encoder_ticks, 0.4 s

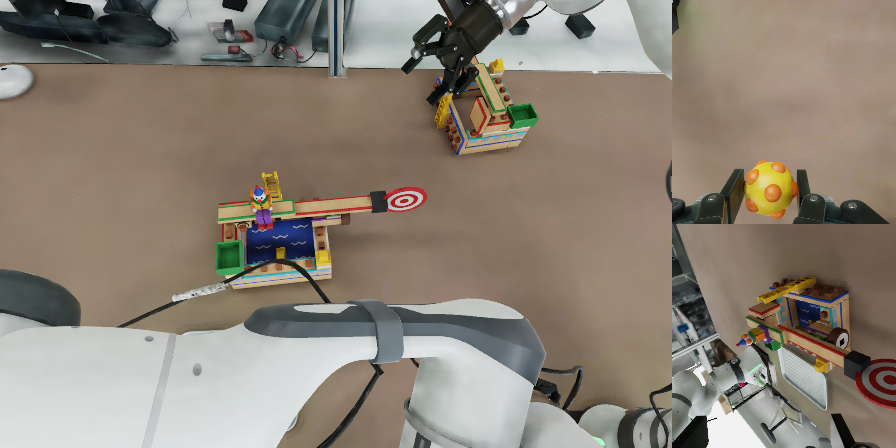R joints 10 42 6 -65 50 82 1, 581 -144 340, -50 68 -54, -6 -64 -76, 87. L joints -83 38 -11 -77 33 118 68, 89 -236 237, 39 -13 -91, -9 98 -18, 41. Camera 11 -1 904, 45 0 -89, 2 -100 1
2162,2522,2115,1313,2619,2981,2064,87,1101,2477,1926,1167,2428,3391,2816,41

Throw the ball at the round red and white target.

2162,2522,2115,1313,2619,2981,2064,87,1307,2405,1972,1148,2329,3459,3091,81
